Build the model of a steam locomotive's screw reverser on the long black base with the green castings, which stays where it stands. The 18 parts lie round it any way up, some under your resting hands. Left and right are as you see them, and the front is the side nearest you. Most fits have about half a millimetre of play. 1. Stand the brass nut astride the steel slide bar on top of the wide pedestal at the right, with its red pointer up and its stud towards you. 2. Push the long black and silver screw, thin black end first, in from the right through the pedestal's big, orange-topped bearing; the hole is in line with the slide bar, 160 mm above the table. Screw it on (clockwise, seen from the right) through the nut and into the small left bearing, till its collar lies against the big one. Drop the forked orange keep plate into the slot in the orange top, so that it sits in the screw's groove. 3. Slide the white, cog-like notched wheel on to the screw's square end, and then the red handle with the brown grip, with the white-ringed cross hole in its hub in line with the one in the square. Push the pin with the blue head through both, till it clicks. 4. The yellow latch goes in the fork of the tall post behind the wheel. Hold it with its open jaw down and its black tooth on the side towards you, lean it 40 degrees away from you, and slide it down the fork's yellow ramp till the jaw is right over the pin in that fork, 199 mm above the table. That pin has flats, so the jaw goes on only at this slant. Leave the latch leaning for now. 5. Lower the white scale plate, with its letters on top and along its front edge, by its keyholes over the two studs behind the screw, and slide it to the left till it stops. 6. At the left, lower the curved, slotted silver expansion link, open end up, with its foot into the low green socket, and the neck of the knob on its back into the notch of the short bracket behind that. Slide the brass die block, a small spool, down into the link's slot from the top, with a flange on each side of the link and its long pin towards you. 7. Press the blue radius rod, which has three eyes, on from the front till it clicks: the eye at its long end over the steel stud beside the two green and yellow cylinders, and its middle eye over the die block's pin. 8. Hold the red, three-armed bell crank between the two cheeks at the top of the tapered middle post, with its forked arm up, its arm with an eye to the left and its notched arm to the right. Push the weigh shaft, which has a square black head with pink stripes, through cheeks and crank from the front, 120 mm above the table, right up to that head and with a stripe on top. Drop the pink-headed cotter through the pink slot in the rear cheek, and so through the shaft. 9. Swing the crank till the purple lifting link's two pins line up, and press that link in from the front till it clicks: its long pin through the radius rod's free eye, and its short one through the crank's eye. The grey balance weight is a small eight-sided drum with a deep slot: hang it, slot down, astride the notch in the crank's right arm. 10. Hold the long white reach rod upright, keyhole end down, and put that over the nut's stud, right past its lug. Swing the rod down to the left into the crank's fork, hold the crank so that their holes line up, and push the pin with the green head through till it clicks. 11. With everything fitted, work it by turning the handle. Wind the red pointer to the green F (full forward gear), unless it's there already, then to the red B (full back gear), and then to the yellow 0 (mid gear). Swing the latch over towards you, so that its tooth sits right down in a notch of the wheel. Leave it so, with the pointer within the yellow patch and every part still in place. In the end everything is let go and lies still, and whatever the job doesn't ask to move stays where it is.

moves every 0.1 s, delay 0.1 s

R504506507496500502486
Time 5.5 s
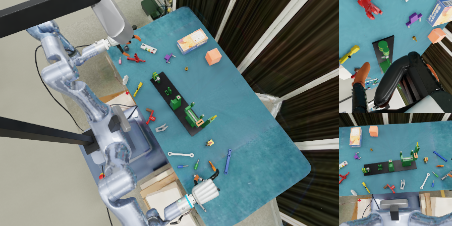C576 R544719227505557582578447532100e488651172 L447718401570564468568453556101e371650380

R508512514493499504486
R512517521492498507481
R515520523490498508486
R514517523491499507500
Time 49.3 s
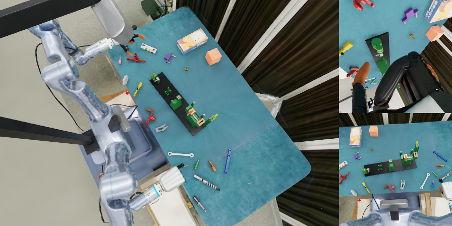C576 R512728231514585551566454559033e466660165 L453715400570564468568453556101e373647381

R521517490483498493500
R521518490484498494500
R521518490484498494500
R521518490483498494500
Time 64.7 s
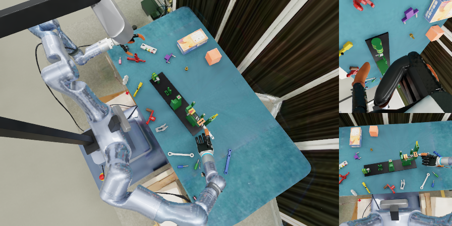C576 R547724283536478591518597516018e514642200 L453715400570564468568453556101e373647381

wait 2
R499500500
R498500501
R498500502
R498500502
R497500502
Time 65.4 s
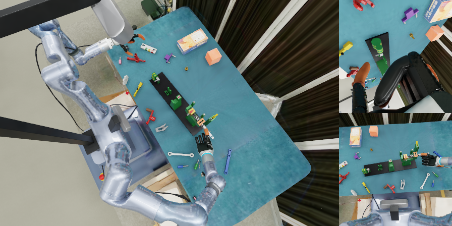C576 R547724284536478591518597516018e514642200 L453715400570564468568453556101e373647381

R497500503
R496500504
R496500505
R496500505
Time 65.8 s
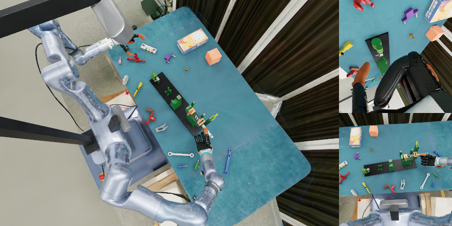C576 R546724285536478591517597516018e514642200 L453715400570564468568453556101e373647381

R495500505
R496500504
R500500500
hold
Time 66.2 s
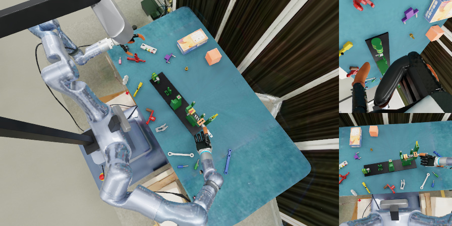C576 R546724286536478591518597516018e514641200 L453715400570564468568453556101e373647381

hold
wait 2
R499500501
R498500501499500499490
R498500501
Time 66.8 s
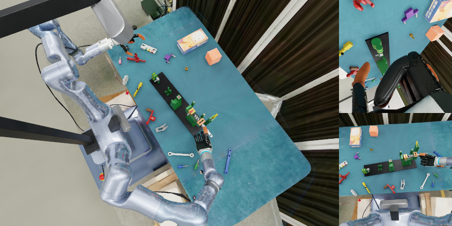C576 R546724286535478591518597516018e514642200 L453715400570564468568453556101e373647381

R498501501
R498501501
R498500502
R498500502
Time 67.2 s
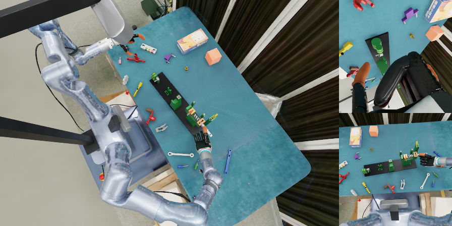C576 R545724286535478591518597516018e514641200 L453715400570564468568453556101e373647381

R498501502
R498501502
R498500502
R500500500
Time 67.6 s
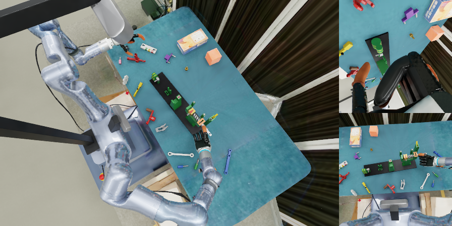C576 R545724287535479591518597516018e514641200 L453715400570564468568453556101e373647381

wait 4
R500500500
R500501501
R499501501
R499501501
R500500500
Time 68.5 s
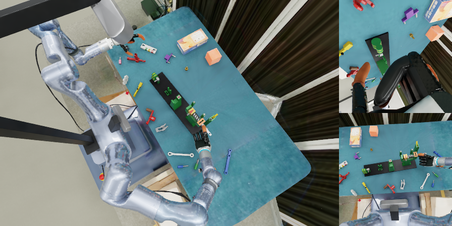C576 R544724288535479591518597516018e514641201 L453715400570564468568453556101e373647381

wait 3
R499500500
R498499501
R498500501
R498500501
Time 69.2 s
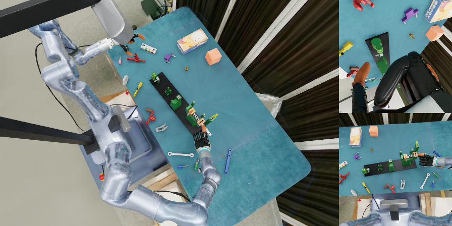C576 R544724288535479591519597515018e514641201 L453715400570564468568453556101e373647381

R498500502
R498500502
R498500501
hold
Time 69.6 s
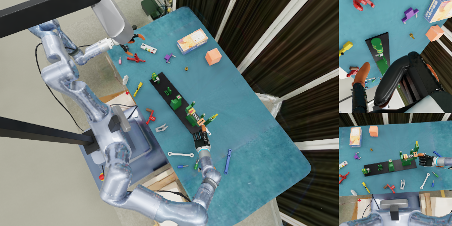C576 R544724288535479591519597515018e514641201 L453715400570564468568453556101e373647381

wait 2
R499500501501499501514
R499500501501499501513
R499500500500500500509
hold
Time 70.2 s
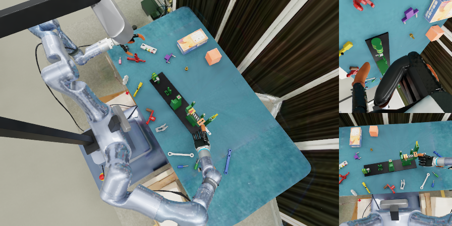C576 R543724289534478591518597516020e514641201 L453715400570564468568453556101e373647381

R502499499
hold
hold
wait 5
R496503489
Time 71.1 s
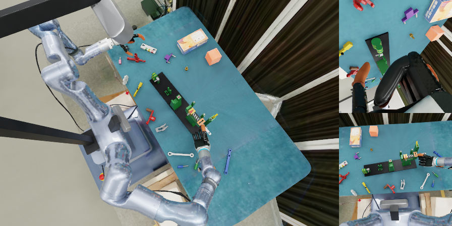C576 R543724288535479591518597516020e514641200 L453715400570564468568453556101e373647381

R492505478500501501500
R494503479502505507500
R497498487504508512500
R499495494505510514500
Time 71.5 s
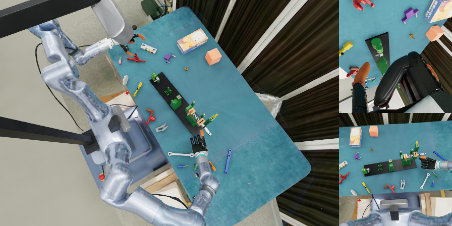C576 R541725281541479589513598517020e511642195 L453715400570564468568453556101e373647381

R501495497505510515500
R501495499506510515500
R501496499506510515500
R501496499505510515500
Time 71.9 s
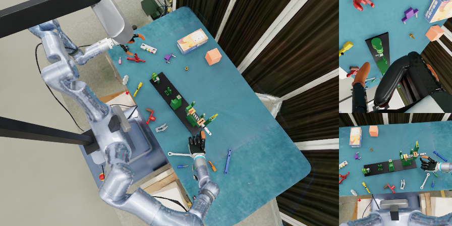C576 R542723280558484580494597524020e510643193 L453715400570564468568453556101e373647381

R502496499505510515500
R501496499505510515500
R501497499505510515500
R501497499505510515500
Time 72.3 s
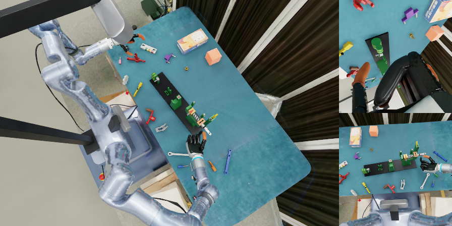C576 R543722279572493569477592533020e509645192 L453715400570564468568453556101e373647381

R500496499506509516500
R500496499506509516500
R501497499505509515500
R502497499505509515500
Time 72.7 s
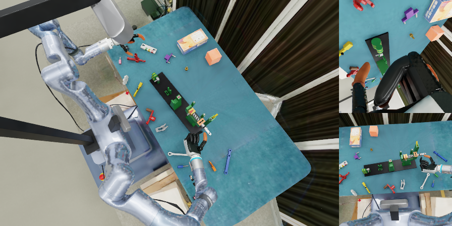C576 R544721278581507558462582544020e508646190 L453715400570564468568453556101e373647381

R501496500506509515500
R501496500506509515500
R500497499506509516500
R500497500506509516500
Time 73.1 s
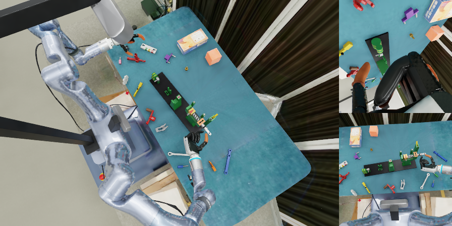C576 R545720277586522547452568556020e507648189 L453715400570564468568453556101e373647381

R501497500506509516500
R501497500507508515500
R501497499507508515500
R502498498506508516500
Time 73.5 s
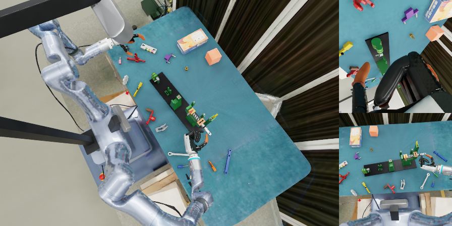C576 R545719277584538539446550568020e506649187 L453715400570564468568453556101e373647381

R502497499507508516500
R502497499507508515500
R502498498507508515500
R502498499507508515500
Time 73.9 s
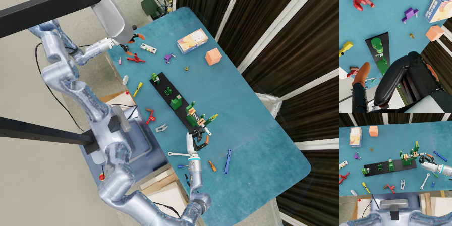C576 R546718276577554533445530578021e505651186 L453715400570564468568453556101e373647381

R501498500507508516500
R501498500508507516500
R502498499508507515500
R503499498508508515500
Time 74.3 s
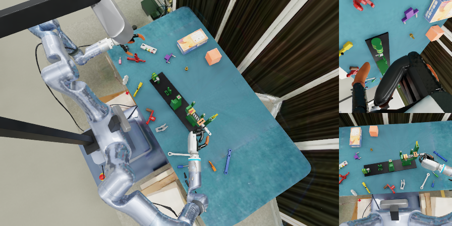C576 R546718275566568531450509586021e503654185 L453715400570564468568453556101e373647381

R503498498508508515500
R501498499509507515500
R501498499509507515500
R502500499509507515500
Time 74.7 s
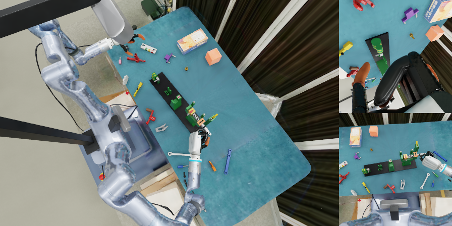C576 R547717274553578534460488591021e501657183 L453715400570564468568453556101e373647381

R503499499509507515500
R503500498510506515500
R503500498510507515500
R503500498510507514500
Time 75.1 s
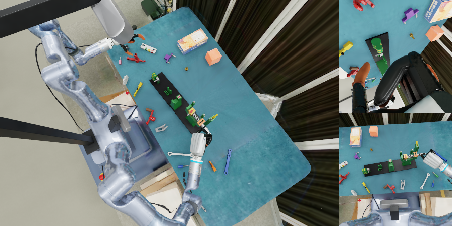C576 R548718274537584540474468591021e499661183 L453715400570564468568453556101e373647381

R502500499510506515500
R503501498510506514500
R503500498511507514500
R503501498511507514500
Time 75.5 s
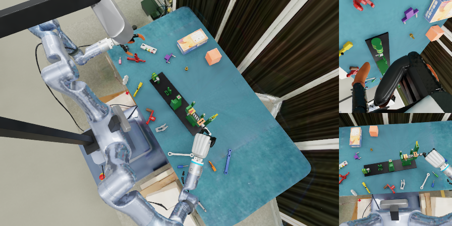C576 R549718273523583550491451586021e497665182 L453715400570564468568453556101e373647381

R503501498511507514500
R503501498512507513500
R503501498512506513500
R503502497512506513500
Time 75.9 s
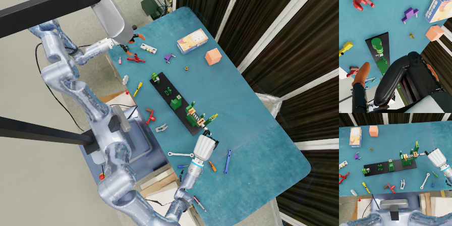C576 R550718272511577562511437577021e493671182 L453715400570564468568453556101e373647381

R503502497512507513500
R503503498513507513500
R503502498513506512500
R503503497513506511500
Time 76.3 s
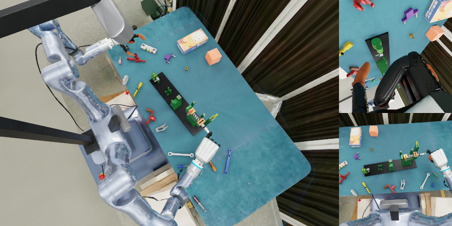C576 R550719271503566575530428562021e489677183 L453715400570564468568453556101e373647381

R503503497514507511500
R503506500513507511500
R503507503513506510500
R502507506508504506500
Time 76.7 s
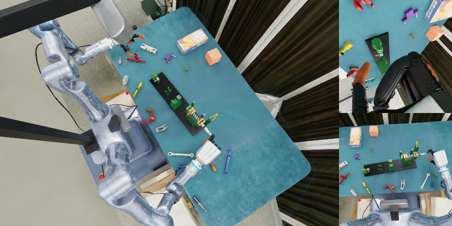C576 R551721271501550586547424544021e486684185 L453715400570564468568453556101e373647381

R501505507502502502500
R500503507
R500503507
R500504508
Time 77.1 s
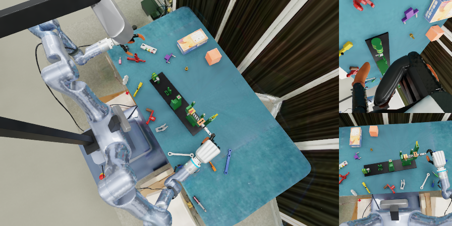C576 R552723273501547588551424540021e484688188 L453715400570564468568453556101e373647381

R501504508501500500500
R500503506
R500501504
R500500502
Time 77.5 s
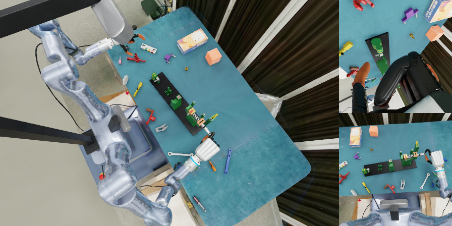C576 R552725275501546589551423539021e484689190 L453715400570564468568453556101e373647381

hold
hold
hold
R500501504500500500492
R501502506500500500492
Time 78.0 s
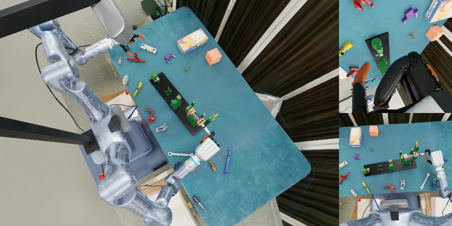C576 R552725276501546589551423539021e484690191 L453715400570564468568453556101e373647381

R500502504
R500501501500500500484
R500501500500500500485
R500501500500500500488
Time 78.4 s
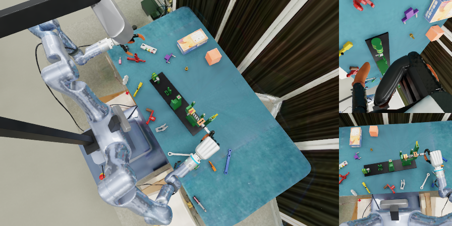C576 R552725277501546589551423539016e484690191 L453715400570564468568453556101e373647381

R500501500500500500488
R500501500499500500488
hold
hold
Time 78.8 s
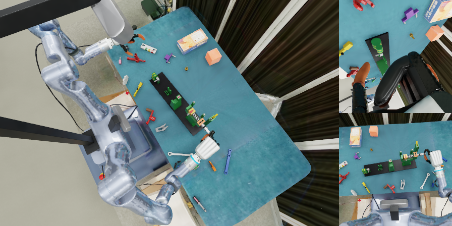C576 R552725277501546589551423539016e484691192 L453715400570564468568453556101e373647381

hold
hold
R500501501
R499501502
R498501502
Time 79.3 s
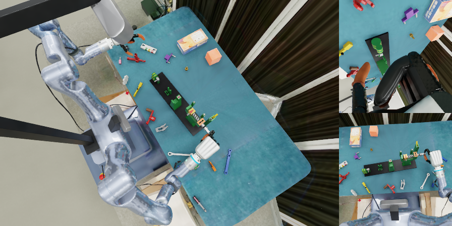C576 R552725277501546589551423539016e484690191 L453715400570564468568453556101e373647381

R497501503
R497501504
R497501504
R497501503
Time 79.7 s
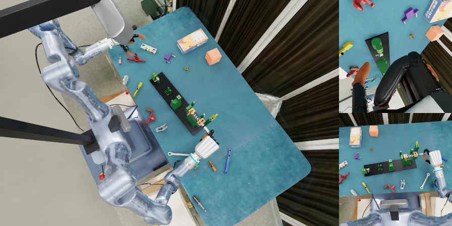C576 R551725278502546589551423539016e484691192 L453715400570564468568453556101e373647381

R497501504
R497501504
R497501504
R497501504
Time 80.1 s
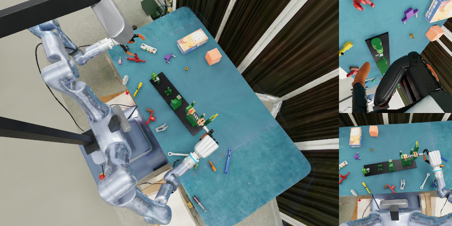C576 R551725279502546589551423539016e484691192 L453715400570564468568453556101e373647381

R500500500
R500500500
hold
hold
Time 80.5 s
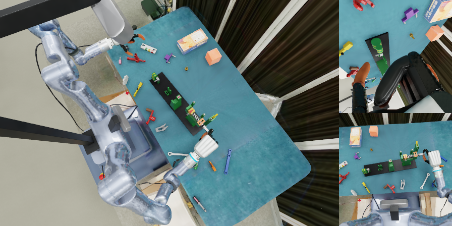C576 R551725279501546589551423539016e484690191 L453715400570564468568453556101e373647381

hold
R499500500496500506490
R499501500491500513490
R499501499489500516490
R499501498489500516490
R499501498490500516490
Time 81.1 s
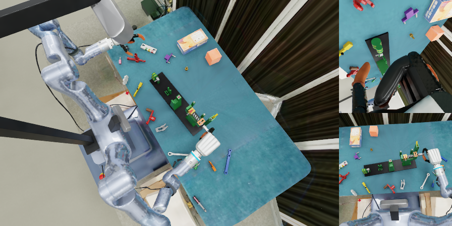C576 R550725280493557582562438548016e483684184 L453715400570564468568453556101e373647381

R499501499490500516490
R499501499490501516490
R498502499490501517490
R497502501491501519490
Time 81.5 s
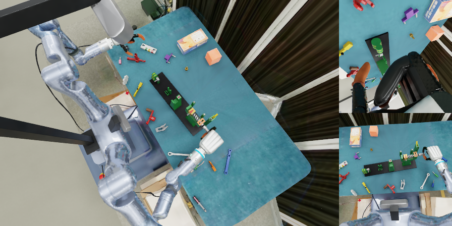C576 R550725279481568571573461557016e485675180 L453715400570564468568453556101e373647381

R497501501490500518490
R497501501490500516490
R496501501489500515490
R497501501488500515490
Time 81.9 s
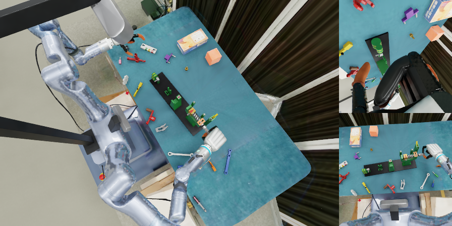C576 R550725279465571561579488560016e503651186 L453715400570564468568453556101e373647381

R497501501489500516490
R496501501489500516490
R496501500488498515490
R495501500487496514490
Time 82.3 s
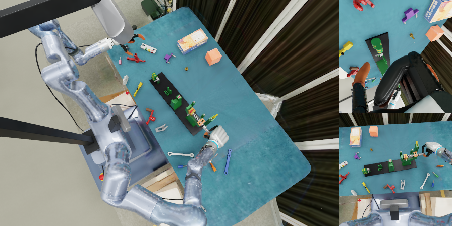C576 R550725279450569552580515558015e512626206 L453715400570564468568453556101e373647381

R495501500487497515490
R495501500487497515490
R494502501488498515490
R494502501488498515490
